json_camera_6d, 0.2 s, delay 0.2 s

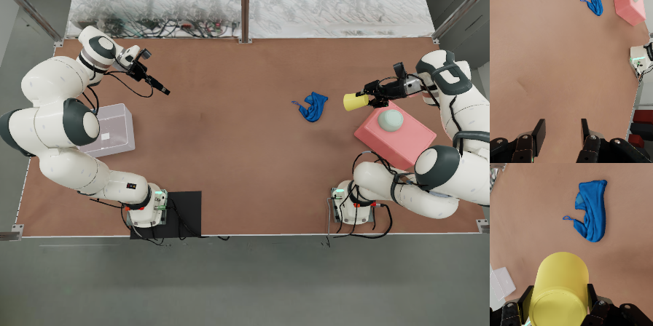R 519 -286 1067, -69 7 72, 65 52 56, 63. L -363 -329 1094, 68 45 57, 46 35 -82, 44. Camera 1238, 0 -27 -96
{"right": {"position": [0.519, -0.286, 1.067], "rotation": [0.334, -0.852, 0.403, 0.647, 0.518, 0.560], "gripper": 0.063}, "left": {"position": [-0.363, -0.329, 1.094], "rotation": [0.571, -0.820, -0.033, 0.456, 0.350, -0.818], "gripper": 0.044}}

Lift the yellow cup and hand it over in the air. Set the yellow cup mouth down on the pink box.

{"right": {"position": [0.582, -0.271, 1.054], "rotation": [0.422, -0.816, 0.395, 0.704, 0.569, 0.424], "gripper": 0.023}, "left": {"position": [-0.442, -0.330, 1.098], "rotation": [0.694, -0.718, -0.053, 0.462, 0.500, -0.732], "gripper": 0.044}}
